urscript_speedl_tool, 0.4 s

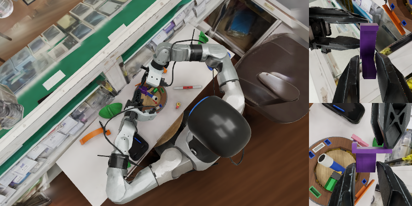R -40 734 249, -43 73 -53, -90 -32 29, 23. L -69 720 221, 16 41 90, -39 86 -33, 16. Camera 919, 0 97 24, 100 0 0

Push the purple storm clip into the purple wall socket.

speedl(in_tool([0.000, -0.001, 0.000, -0.01, 0.00, 0.00]), a=5) # right
rq_move(142) # right
speedl(in_tool([0.001, 0.000, 0.000, -0.01, -0.01, 0.00]), a=5) # left
rq_move(255) # left
